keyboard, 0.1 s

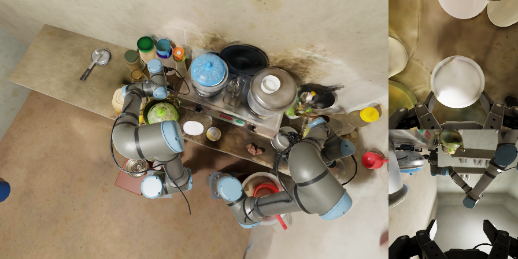R 424 904 140, -92 -32 22, -25 6 -97, 87. L -199 1138 518, 0 100 1, 100 0 -1, 84. Camera 1192, 0 97 23, 100 0 0

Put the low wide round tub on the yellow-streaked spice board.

L> f1 x9
